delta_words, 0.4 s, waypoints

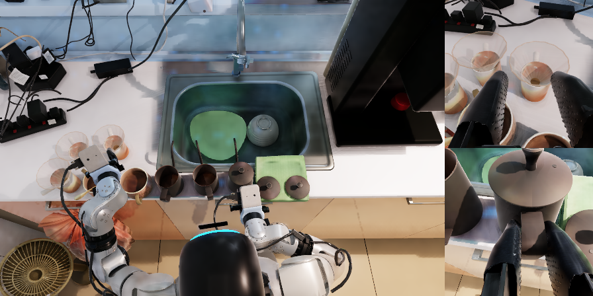R 42 789 245, -14 51 85, 99 1 16, 17. L -349 685 317, -46 39 79, 86 0 50, 37. Camera 862, -3 90 44, 100 3 0

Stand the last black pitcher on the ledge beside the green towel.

R left 4 down 3 near 4 ccw 1 open 17 L right 0 tipaway 0 open 1
